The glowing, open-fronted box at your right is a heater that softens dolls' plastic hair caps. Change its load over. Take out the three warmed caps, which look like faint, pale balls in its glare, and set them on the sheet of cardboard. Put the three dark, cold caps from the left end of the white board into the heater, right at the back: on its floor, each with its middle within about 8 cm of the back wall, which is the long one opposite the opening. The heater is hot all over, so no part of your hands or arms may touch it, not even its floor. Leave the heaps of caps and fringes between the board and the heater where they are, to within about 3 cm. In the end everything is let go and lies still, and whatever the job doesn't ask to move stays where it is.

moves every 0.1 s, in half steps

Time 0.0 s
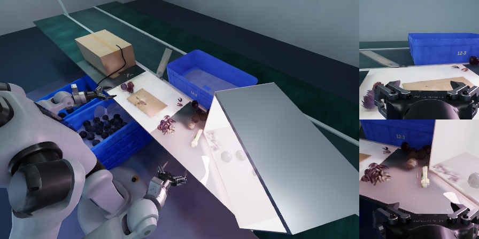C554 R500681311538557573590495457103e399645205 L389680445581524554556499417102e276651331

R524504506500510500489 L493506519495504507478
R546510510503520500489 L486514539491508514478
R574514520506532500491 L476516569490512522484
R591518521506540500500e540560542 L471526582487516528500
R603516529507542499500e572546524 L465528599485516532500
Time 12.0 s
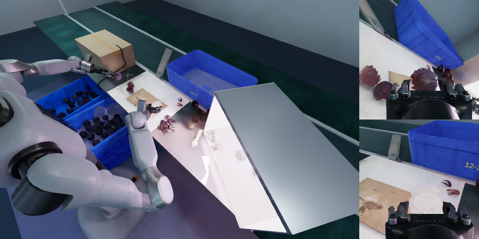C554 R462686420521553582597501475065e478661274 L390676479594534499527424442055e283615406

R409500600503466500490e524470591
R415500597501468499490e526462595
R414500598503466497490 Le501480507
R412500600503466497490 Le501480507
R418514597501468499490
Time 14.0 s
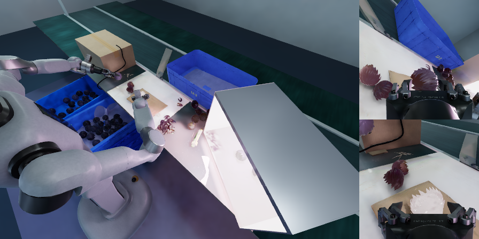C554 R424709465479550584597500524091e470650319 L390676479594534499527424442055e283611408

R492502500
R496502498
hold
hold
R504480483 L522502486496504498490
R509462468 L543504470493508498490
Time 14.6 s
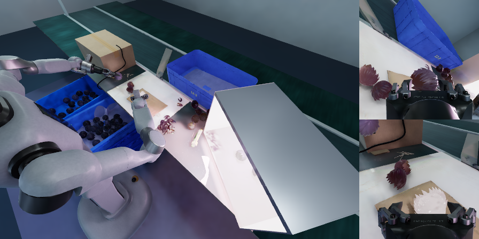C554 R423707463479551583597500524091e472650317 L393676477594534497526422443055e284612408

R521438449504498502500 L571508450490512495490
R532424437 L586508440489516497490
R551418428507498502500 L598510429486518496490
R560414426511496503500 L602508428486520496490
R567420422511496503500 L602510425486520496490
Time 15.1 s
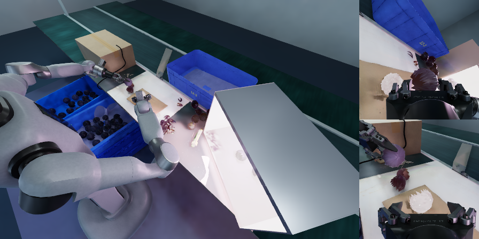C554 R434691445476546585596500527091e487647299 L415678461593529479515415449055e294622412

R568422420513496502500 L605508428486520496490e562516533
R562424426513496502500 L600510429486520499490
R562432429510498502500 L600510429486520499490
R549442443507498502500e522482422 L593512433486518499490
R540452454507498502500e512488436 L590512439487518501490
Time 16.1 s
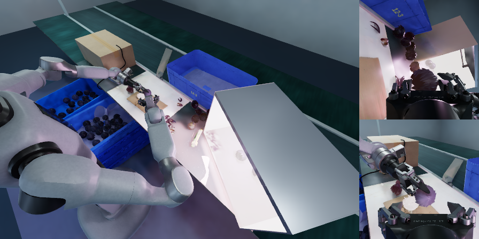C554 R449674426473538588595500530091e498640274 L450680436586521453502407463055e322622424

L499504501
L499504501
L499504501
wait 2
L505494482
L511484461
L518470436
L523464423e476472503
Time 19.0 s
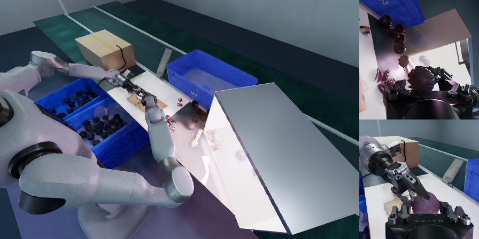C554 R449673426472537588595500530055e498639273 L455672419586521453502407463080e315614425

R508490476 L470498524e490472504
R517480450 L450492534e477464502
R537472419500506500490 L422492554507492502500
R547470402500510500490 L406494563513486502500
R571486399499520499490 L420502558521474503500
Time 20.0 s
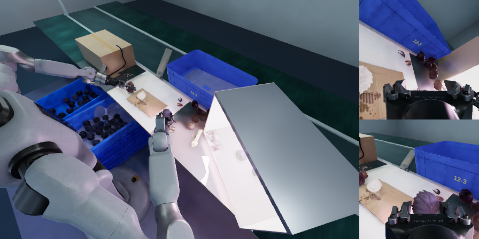C554 R485673388507542591600500492055e495625233 L428673441593536499528425440080e286599412

R600518417497536500490 L465514521527466516500
R601520415497536500490e477462441 L463518522526466520500
R600522414496536501490e479466449 L462518523524468524500
R601522415494536502490 L462516523523468525500
R601522415496536501490 L463514528521468527500
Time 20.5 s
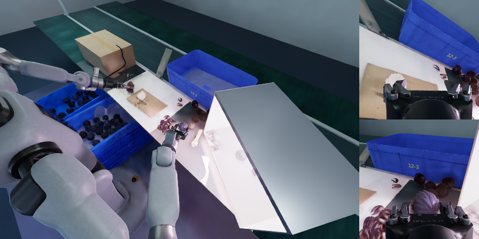C554 R511678367536545582592500460055e491614221 L418678450579550536560449439080e280596407

R603520417496536501490 L461512529518468527500
R606524414494538502490 L461512532515468529500
R608518417496538501490 L463510533514468531500
R608520420499536501490 L458518543509470535500
R612520422499536501490 L447530552506472537500
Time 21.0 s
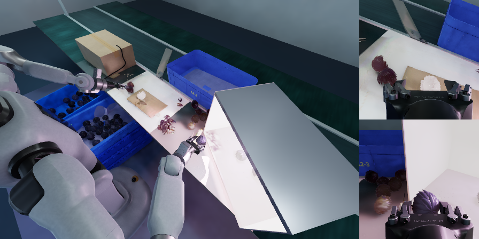C554 R538683347559548565573501432055e490608217 L407683459548563561586477455080e285599411

R622520432496534501490e495516497 L438544569502478538500
R627518444496532501490e496534504 L432556577498482537500e527526519
R631518461500532503490 L438548574497486530500e516524509
R632520474501528501490 L448544559496492522500
R638510495501524499490 L467524538498496513500
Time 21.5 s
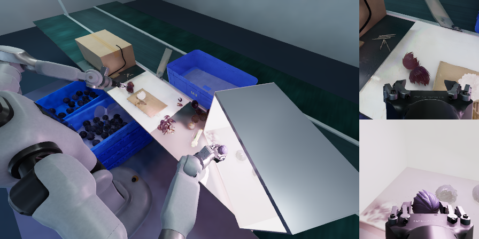C554 R569689336573551546553500415055e490618221 L395694472525574562593499463080e291603415

R641510505500522500490 L482508519501496504500
R639506524503518500490 L493502507
R640504531503516500490e513584593 L493502507
R638506535501516499490e515576607 L493502504
R637508536504516499490 L493502504
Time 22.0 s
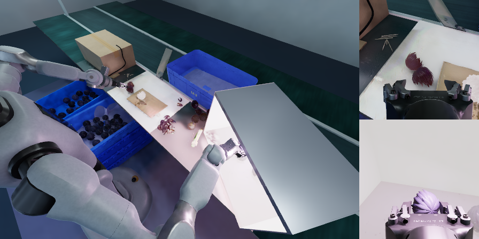C554 R603692342579550535541499409055e493636242 L394694473524574563593500464080e291603416

R630524534503514500490 L493502504
R624540531501512501490 L496500504
R595560525500508503490 L497500503
R570568518
R545562508
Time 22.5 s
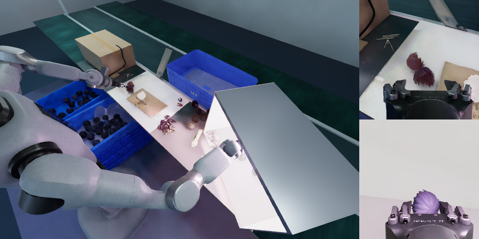C554 R627704349581550531536501407055e498640271 L393695474524574563594500465080e291603415

R531548505
R517522501499500499537
R508508500499500499537
R503500503500500500533
R501498507500500500515
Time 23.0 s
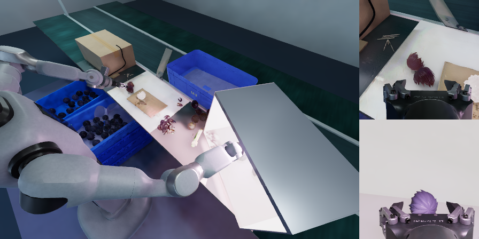C554 R630709349581551530535500406089e498639281 L393695474524574563594500465080e291603415

R500498508
R498498507
R498498507
R498498507
R498498504
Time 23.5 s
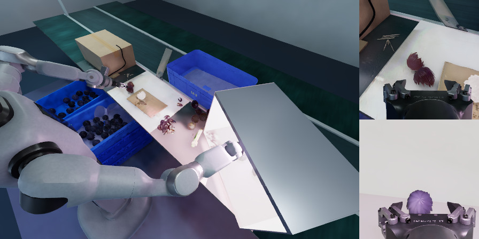C554 R630709349581551530535500406090e498639281 L393695474524574563594500465080e291603415

R498498504
hold
hold
hold
R482484492
R463466485
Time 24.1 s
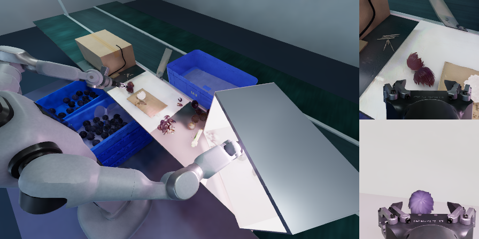C554 R628707349581551529534499406090e497639275 L393695474524574563594500465080e291603415

R441448470
R424440460503500500500
R423448435503504500500
R427460415501506499500
R434474398500510497500e462490382
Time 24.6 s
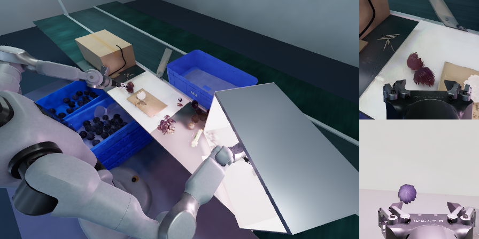C554 R612696331583550525529500404090e493638244 L393695474524574563594500465080e291603415

R437480393500512500500e460484391
R439486399501510501500
R448480399500510500500
R457486418499508499500
R464488438499506499500
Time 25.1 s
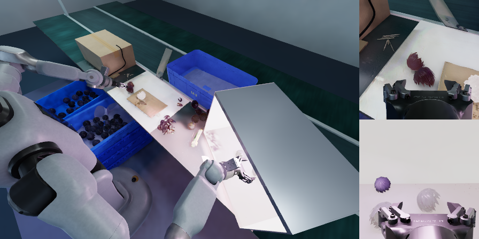C554 R599692308585550517519501402090e486630223 L393695474524574563594500465080e291603415

R479496468e486484472
R494496490e492500491
hold
hold
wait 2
R517516504 L504520510
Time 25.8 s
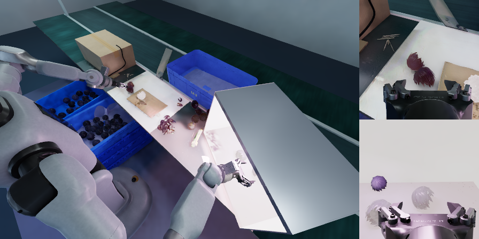C554 R598692305585550516519500402090e485629221 L394695474524574563594500465080e292604416

R538532506 L509538522
R560548508 L512562532
R575554509 L513572542
R575554509 L509572540
R572552506 L506564540
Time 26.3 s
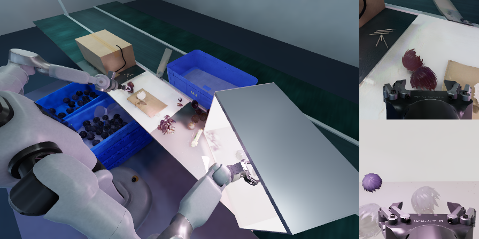C554 R612704309585550517519500402090e487640233 L397710482524574563593500464080e299609419

R556540503 L505548530
R543530500 L503538524
R526516499499502501460 L502522514499500501460e508520500
R513506497500502500460 L501512507499500501460e503514497
R506500498500500500460 L503500503500500500460
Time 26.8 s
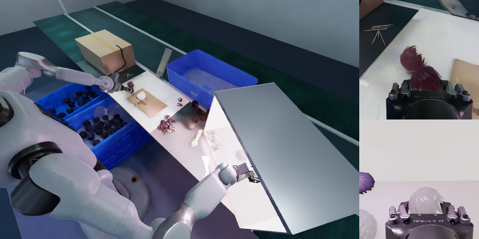C554 R619709309585550516518500402061e489643242 L398716486523574563594501465055e303613420

R503500500500500500460 L503500500500500500460
R503500500500500500460 L501500499500500500460
R501500499500500500460 L501500499499500499460
R501500499500500500460
hold
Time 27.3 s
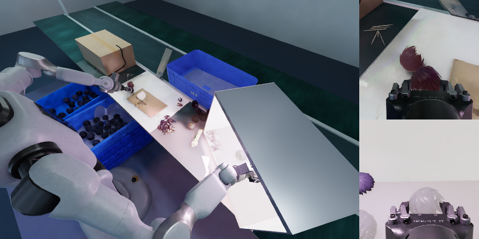C554 R620709309585550516518500402060e489643241 L398716486523574563594500465054e303613420

hold
hold
R487474498 L498474491
R475450496 L494446484
R451422499501496499490 L497408473503502497490
R430410503 L502390463503504495490
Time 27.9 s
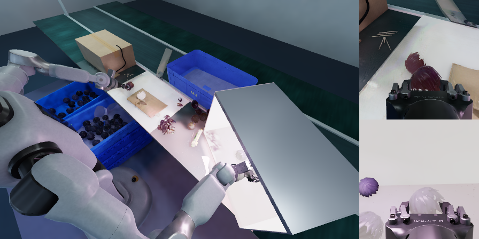C554 R613700308585551516518501402060e488638233 L396704483523574563594500465054e297608418

R403428520499490499490 L509402459503514479490
R383448537499484499490 L519418461503524465490
R369472542500482500490e471468437 L509446468501526462490
R369476542500482500490e471472446 L514464471498528462490
R368480548500480500490 L510474475494528463490
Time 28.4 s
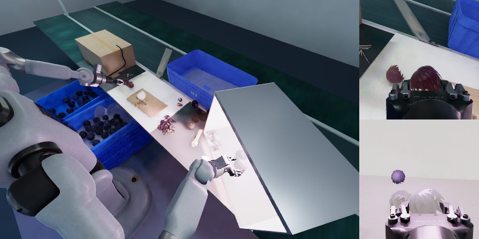C554 R584690315582551525529500404060e483629218 L401687475558561554579472446054e281598408

R370478549500480500490 L505476482489526464490
R373482556500478500490 L501476489484526466490
R376484562500476500490 L502478490481526469490
R381486571500476500490e484512491 L499478496478526472490
R382492575500474500490e479532497 L499480493476526473490
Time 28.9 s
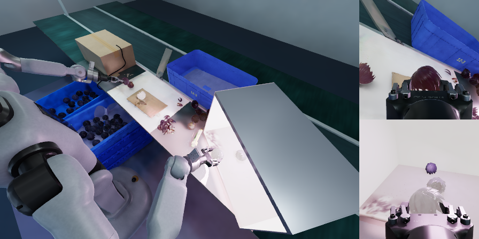C554 R554686330576551540547499412060e480625213 L404680468586545525550441436054e278595405

R387494584504474502490 L500482497474526477490
R393494587501472501490 L500486497474526480490
R397496597501470501490 L500486503480520486490
R402492603503470500490 L498488507484514491490
R405494604503470500490e485564535 L501490507492508494490
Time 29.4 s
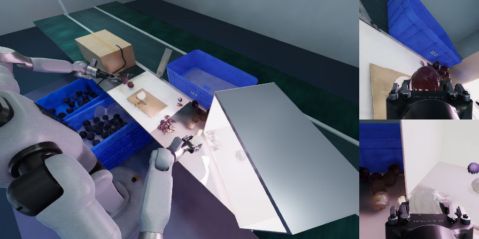C554 R529687352563551558568499427060e478636218 L405676466594535499528423443054e283600410

R406494602503468500490e485564540 L501498507e503512500
R408494601504470502490 L501498504e497508497
R409494600501470501490
R408494601501470501490
R411494601503470500490
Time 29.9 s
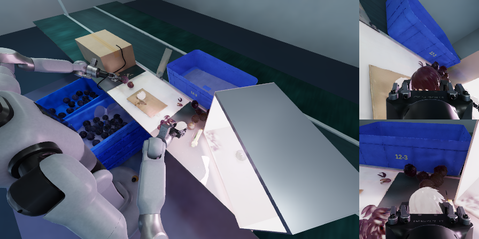C554 R505687377545551573585500448060e477649231 L405676466594534499527423443054e284601410

R411496601503470500490
R412496600501470499490
R412496600501470499490
R409496600500470500490e526514584
R411496598500470500490e530506588
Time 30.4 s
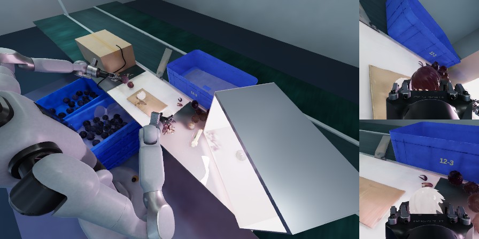C554 R482687401523551583596500473060e480656250 L405676466594534499527423442054e284601410

R412494600501468499490
R412498600501470499490
R414498598500470500490
R412498600500470500490e521488605
R418496600501472499490e521478607
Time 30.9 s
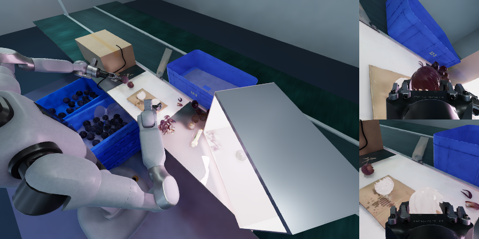C554 R459687426499551586600501500060e484656274 L405676466594534499527423442054e284601410

R416508599501472499490
R418518597500472500490
R431550588499476499490
R446572580500482497490
R464588556499488499490
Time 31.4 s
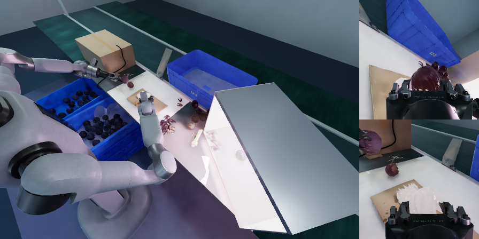C554 R440697447481550585598500522060e481654297 L405676466594534499527423442054e284601410

R476582540497492500490e477498550
R493564522e487498530
R498546513
R500526506500500500532
R500512503500500500532
